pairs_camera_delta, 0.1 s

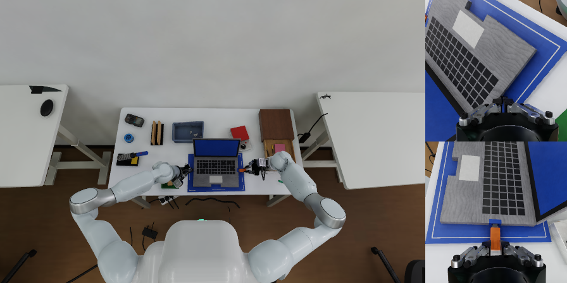R 194 173 1407, -51 26 82, 1 -95 30, 18. L -122 172 1406, 41 5 91, -68 69 26, 0. Camera 1375, 2 -40 -91

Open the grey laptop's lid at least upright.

R: position x=-8 y=+0 z=-1 rotation rx=+0.0 ry=-0.4 rz=-0.2 grip=-18
